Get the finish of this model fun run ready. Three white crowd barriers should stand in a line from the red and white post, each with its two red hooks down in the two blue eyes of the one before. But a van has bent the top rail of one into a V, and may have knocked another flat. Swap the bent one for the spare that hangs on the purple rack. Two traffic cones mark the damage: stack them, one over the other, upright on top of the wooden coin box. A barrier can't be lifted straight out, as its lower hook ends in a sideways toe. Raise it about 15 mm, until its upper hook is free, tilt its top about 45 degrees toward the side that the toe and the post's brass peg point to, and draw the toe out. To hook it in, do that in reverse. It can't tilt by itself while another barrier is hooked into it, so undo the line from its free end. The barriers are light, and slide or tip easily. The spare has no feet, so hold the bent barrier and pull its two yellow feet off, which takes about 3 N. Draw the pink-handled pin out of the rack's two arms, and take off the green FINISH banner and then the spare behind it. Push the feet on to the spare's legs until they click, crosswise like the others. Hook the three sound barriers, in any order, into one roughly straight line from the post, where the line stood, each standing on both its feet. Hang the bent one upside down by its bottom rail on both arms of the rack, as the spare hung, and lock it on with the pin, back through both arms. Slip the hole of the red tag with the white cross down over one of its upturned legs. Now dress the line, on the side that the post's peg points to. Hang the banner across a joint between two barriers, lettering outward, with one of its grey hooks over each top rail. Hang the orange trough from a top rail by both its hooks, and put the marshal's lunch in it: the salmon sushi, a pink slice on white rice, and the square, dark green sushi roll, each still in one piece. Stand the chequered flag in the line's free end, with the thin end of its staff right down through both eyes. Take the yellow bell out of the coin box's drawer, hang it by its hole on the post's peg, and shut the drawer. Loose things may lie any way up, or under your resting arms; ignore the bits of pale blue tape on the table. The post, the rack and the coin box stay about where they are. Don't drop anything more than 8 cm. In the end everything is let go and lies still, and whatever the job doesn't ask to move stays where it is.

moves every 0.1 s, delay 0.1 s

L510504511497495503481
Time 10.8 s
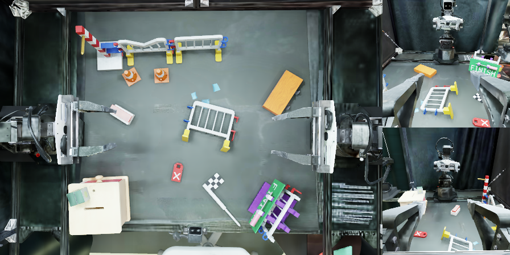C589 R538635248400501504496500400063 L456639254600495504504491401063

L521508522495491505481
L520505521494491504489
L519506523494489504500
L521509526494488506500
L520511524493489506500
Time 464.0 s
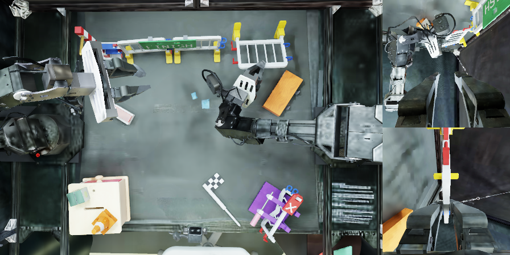C589 R549685302553527580504594466008 L475636273571569513474510596019

L507513498498501504500
L507512499498501504500
L507512499498501503500
L507512499498501503500
R495502500 L507512499498500503500
R490504500 L507513498498501504500
R487505499 L506514499498501504500
R487504498 L506513499498501504500
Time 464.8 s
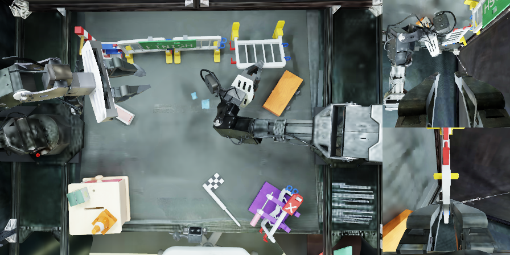C589 R548685302553527580504594466008 L475636273571569513473510596019

R489502498 L506513499498501504500
R490502498 L507513498498501504500
R491503498 L507512498498501504500
R490503498 L507512498498501504500
R493501498 L507512498498501503500
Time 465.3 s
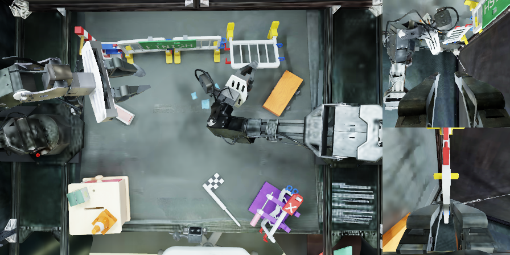C589 R544687302554526580503594467008 L475636273571569513473510596019

R495501498 L507513499498501503500
R498500498 L507512499498501503500
R500499499 L507513499498501504500
L506514499498501504500
L506513499498501504500
R500499498 L507513498498501504500
R500499498 L507513498498501504500
L507513499498501504500
L506513499498501504500
L506513499498501504500
L507513499498501504500
L507512499498501504500
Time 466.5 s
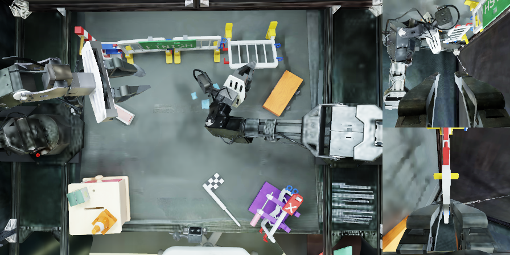C589 R543687302554527580504594466008 L475636273571569513473510596019

L507513499498501504500
L507513499498501504500
L507511499499501503500
L507511499499501503500
R498498498500499501493 L507512499498501503500
R498496497 L507512498498501504500
R498497497 L507512499498501504500
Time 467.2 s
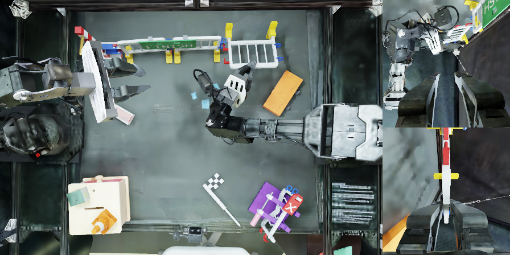C589 R543686302553527580503594466008 L475636273571569513473510596019

R499499498 L507512499498501503500
R500501499 L507512499498501503500
R501501501 L507512498498501503500
L507513498498501504500
L507513498498501504500
L506513499498501504500
L506513499498501504500
L507512499498501503500
L507512499498501504500
L507512499498501504500
L507512499499501504500
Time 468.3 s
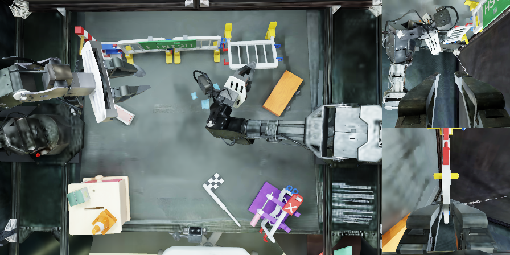C589 R543686302553527580503594466008 L475636273571569513473510596019

L507511499499501503500
L507512499498501503500
L507512498498501503500
L507512499498501503500
L507512499498501504500
R499504499 L506513499498501504500
R498507500 L507513498498501504500
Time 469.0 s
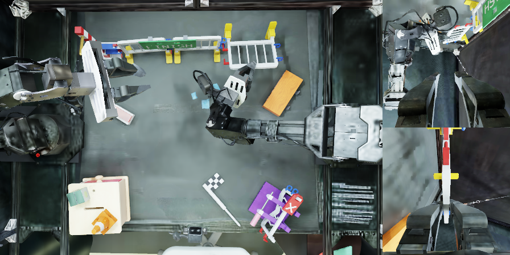C589 R543686302553527581503594466008 L475636273571569513473510596019

R498507500 L507513498498501504500
R499508500 L507512499498501503500
R499509500 L507512499498501503500
R499510500 L507512499498501504500
R499510500 L507513499498501504500
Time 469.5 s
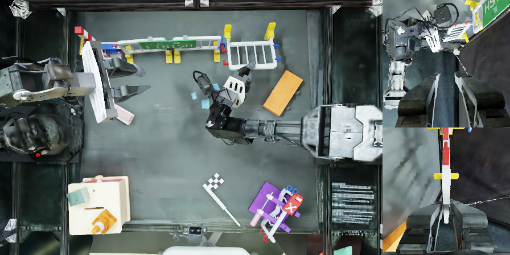C589 R543688302552527581503594466008 L475636273571569513473510596019

R500508499 L507513499498501504500
R499505500 L507511499499501503500
R500502500 L507512499499501503500
R501502499 L507513499498501504500
R501501499 L506513499498501504500
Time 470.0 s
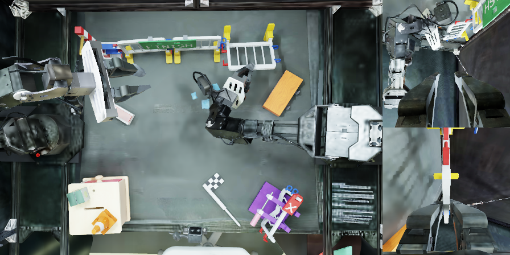C589 R543690302552527581503594466008 L475636273572569513473510596019

R501501499 L506513499498501504500
R502502499 L506513499498501504500
L507513499498501504500
L507513499498501504500
L507513498498501504500
L507512499498501503500
L507512499499501504500
L507513499498501504500
L507512499498501503500
L507512498498501503500
L507513499498501504500
L506513499498501504500
L507512499498501504500
R499495502495501500493 L507513499498501504500
R498492504490501501493 L507512498498501503500
R496488505487501502493 L507511499498501503500
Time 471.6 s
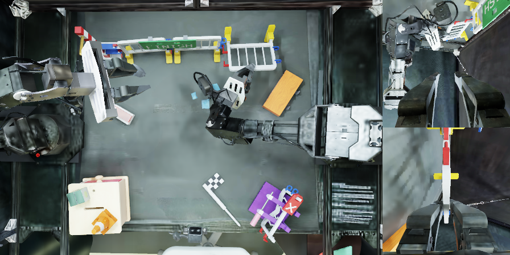C589 R543691302553529580504593463008 L475636273571569513473510596019

R497488506486501502493 L507512499498501503500
R497488506486500503493 L507513499498501504500
R497488506486500503493 L507513499499501504500
R497489507486501503493 L506513499499501504500
R497489507486501502493 L507512498498501504500
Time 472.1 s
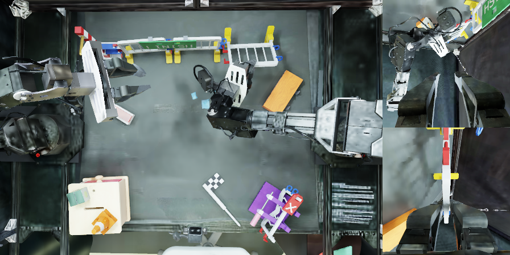C589 R543688303553545572505583445008 L475636273571569513473510596019

R497490508485501502493 L507513498498501504500
R497489509485501503493 L507513499498501504500
R496489509486501503493 L507512498498501503500
R496489509486500503493 L507512498498501503500
R496488509487500503493 L507512498498501503500
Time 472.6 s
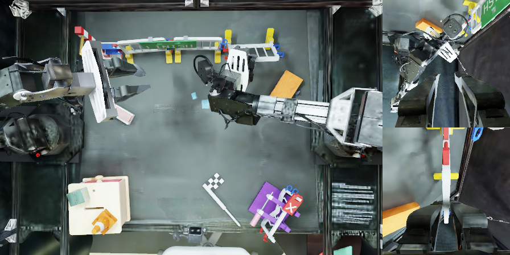C589 R544687306554559560505569428008 L475636273571569513473509596019

R495488510487500503493 L507513498498501504500
R495490512485501503493 L507513499498501504500
R496492512484501502493 L506513498498501504500
R496492513483501502493 L507513498498501504500
R496492514483500502493 L507513499498501504500
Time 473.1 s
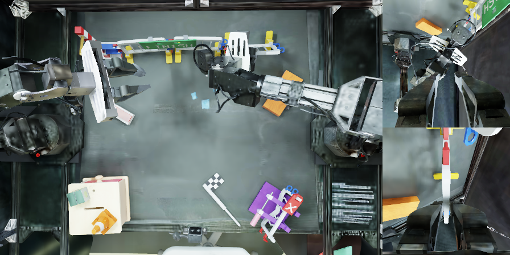C589 R544686309555571544505551414008 L475636273571569513473509596019

R496493515482500502493 L507512498498501503500
R496493515482501502493 L507512498498501503500
R496493515482501502493 L507513498498501504500
R496493515483501502493 L506513498498501504500
R496495512489500503493 L506514498498501504500
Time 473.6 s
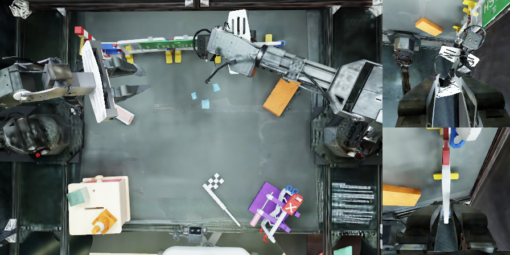C589 R543685313556580523504525403008 L475636273571569513473509596019

R496496511490500503493 L507513498498501504500
R496495510489500503493 L507513498498501504500
R497496510490500502493 L507513498497501504500
R498496511491500502493 L507513498497501504500
R497496510490500503493 L507513498498501504500
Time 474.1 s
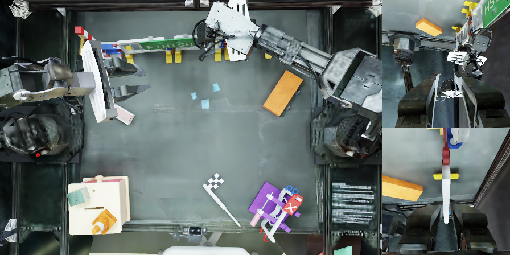C589 R543685316556582509504509400008 L475636273571569513473509596019

R497497509491500503493 L507512498498501503500
R497498506494499503493 L507512499498501503500
R497498504497499502493 L507513498498501504500
R497498502 L507513499498501504500
R497499500498498502493 L507512498498501504500
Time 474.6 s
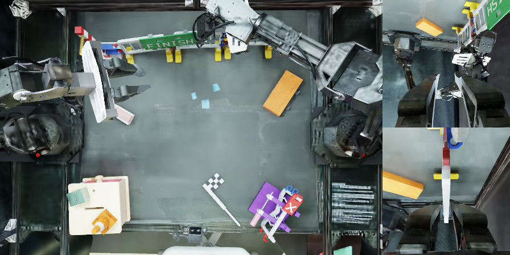C589 R543684318556583503503501400008 L475636273571569513473510596019

R497498500498498502493 L507513499498501504500
R497499500 L507513499498501504500
R497499500 L507512499498501503500
R497499500 L507512499498501503500
R497498501 L507512499498501503500
R497499501 L507513499498501504500
R497499501 L507513499498501504500
R497498501 L506513499498501504500
R497498501 L507512499499501504500
R497499500 L507512499498501504500
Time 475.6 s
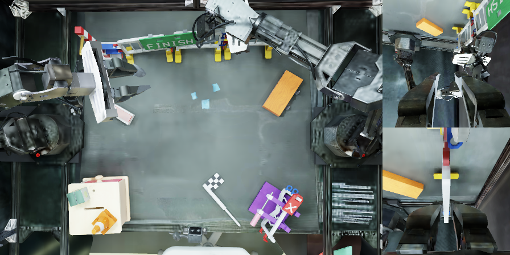C589 R543684318556583502503500400008 L475636273571569513473510596019

R498499501 L507512499498501503500
R498498501 L507512499498501503500
R499498502 L507512498498501503500
R500498502 L507513499498501504500
R499497502 L507513498498501504500
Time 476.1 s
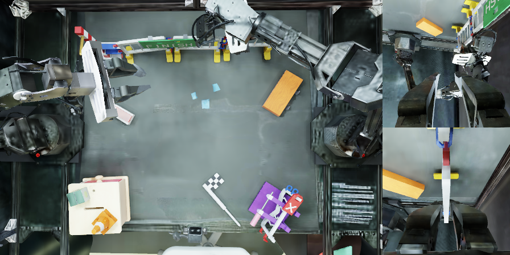C589 R543685318555583501504499400008 L475636273571569513473510596019

R499498501 L507513499498501504500
R500498502 L507513499498501504500
R500498502 L507513499498501504500
R500498502 L507513499498501504500
R500498502 L507512499498501504500
R499498501 L506512499498501504500
R499498501 L507512499499501503500
R499498501 L507511499499501503500
R500498502 L507513499498501503500
R500498502 L507513498498501504500
R499498501 L507513499498501504500
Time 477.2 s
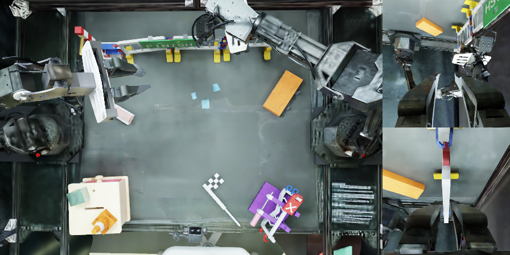C589 R543685318555583501504498400008 L475636273571569513473510596019

R500501499 L507513499498501504500
R502504497 L507513498498501504500
R503507496501500499493 L506513499498501504500
R502506498 L507513498498501504500
R501505499 L507512499498501504500
R501506499500500499493 L506513499498501504500
R501507498 L507513499498501504500
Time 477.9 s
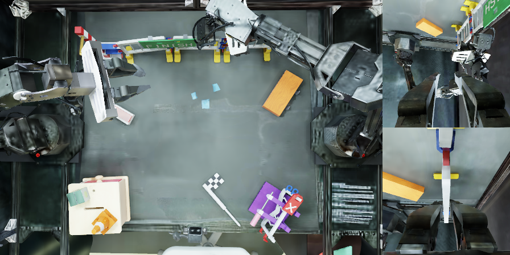C589 R543688317555583501505498400008 L475636273571569513473510596019

R501504498500500499515 L507512499498501503500
R501504498500500499515 L507511499498501503500
R502504498500500499512 L507513499498501504500
R501502499 L507512499498501504500
L507512499499501504500
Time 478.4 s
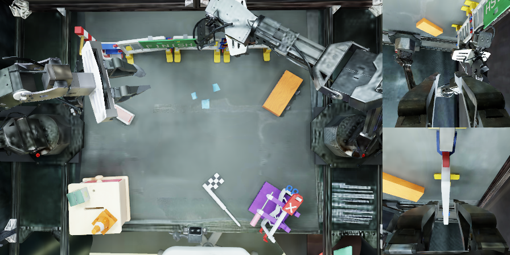C589 R544689317556583501505498400022 L475636273571569513474510596019

L507512500499501503500
L507512499498501503500
R500499500501501501500 L507513498498501504500
R499497501 L507513499498501504500
R500496502 L507513499498501504500
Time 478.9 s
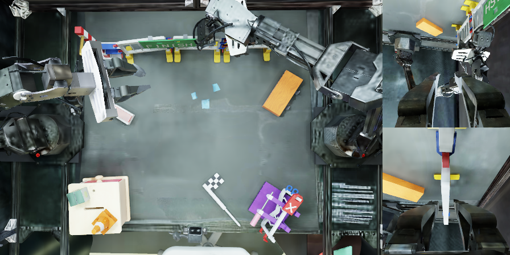C589 R543689317556583501505498400022 L475636273571569513473510596019

R500497501 L507513499498501504500
R500497502 L507513499498501504500
R500497501 L507512499498501503500
R500497501 L507512499498501503500
R499497501 L507512499498501504500
R500497501 L507513499499501504500
R500497502 L507513499498501504500
R500497502 L507512499498501503500
R499497501 L507512499498501503500
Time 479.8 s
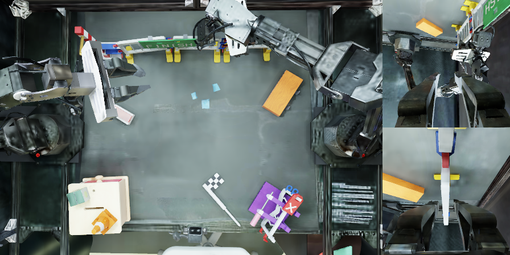C589 R543689317556583501504498400022 L475636273571569513473510596019

R499497501 L507513499498501504500
R500497502 L507513499498501504500
R500497501 L507512499499501504500
R499497501 L507512499499501504500
R499496501 L507512499498501503500
R500497502 L507513498498501503500
R499497501 L507513498498501504500
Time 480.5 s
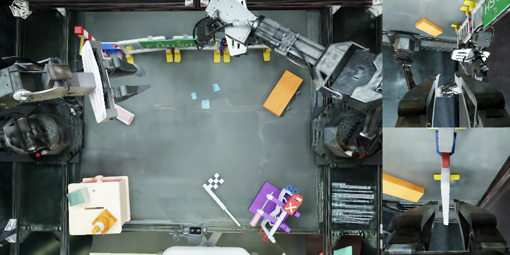C589 R543689317556583501504498400022 L475636273571569513473509596019

R500497502 L507514498498501504500
R499497501 L506514499498501504500
R500497502 L507513498498501504500
R500497502 L507513498498501504500
R499497501 L506513499498501504500
R499497501 L507513498498501504500
R499497501 L507513498498501504500
R500497502 L507512499498501503500
R491485501 L507512498498501503500
R483472500502500502500 L507513498498501504500
R497469496503503505506 L506514499498501504500
R514472490503507508506 L506513499498501504500
